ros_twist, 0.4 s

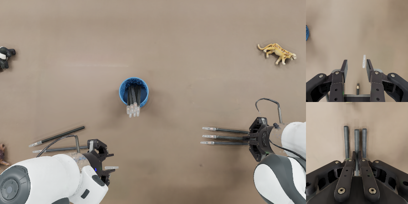R 423 -291 29, 1 19 -98, -100 8 1, 7. L 361 128 113, 2 -30 -95, -100 -9 1, 39. Camera 437 13 883, 12 -1 -99, -1 -100 1

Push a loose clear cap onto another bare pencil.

right_twist: {linear: {x: 0.000, y: 0.000, z: 0.001}, angular: {x: 0.00, y: 0.00, z: 0.00}}
right_gripper: {position: 0.000}
left_twist: {linear: {x: -0.001, y: 0.002, z: 0.003}, angular: {x: 0.00, y: 0.00, z: 0.00}}
left_gripper: {position: 0.040}
